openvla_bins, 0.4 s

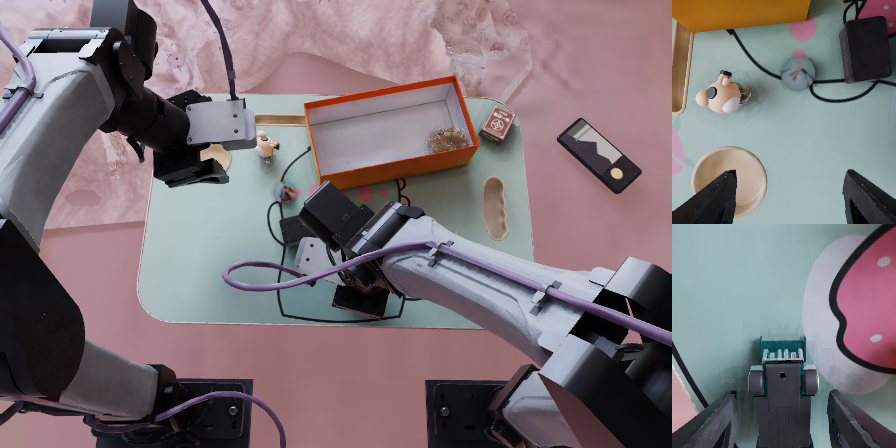R 35 90 696, -7 30 95, 25 -92 31, 46. L -160 -89 645, 39 23 89, 12 95 -29, 54. Camera 714, 0 -30 -95

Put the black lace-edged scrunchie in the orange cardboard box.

129 121 103 128 128 128 134 128 127 127 129 128 128 155
